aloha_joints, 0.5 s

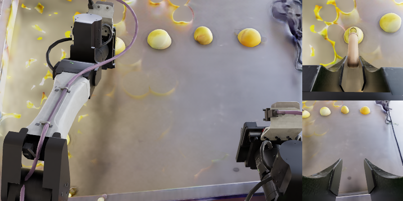R joints -5 80 32 35 -5 -1, 412 -228 149, 98 1 -22, 1 -100 0, 48. L joints -9 152 134 -10 0 0, 694 100 75, 87 -14 -47, -16 -99 0, 23. Camera -1 1 852, 57 -2 -82, -1 -100 2
[-0.155, 2.657, 2.338, -0.177, 0.005, -0.001, 0.27, -0.080, 1.392, 0.557, 0.615, -0.083, -0.017, 0.55]

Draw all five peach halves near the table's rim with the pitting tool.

[-0.160, 2.617, 2.328, -0.351, -0.001, -0.002, 0.00, -0.080, 1.392, 0.557, 0.615, -0.083, -0.017, 0.54]
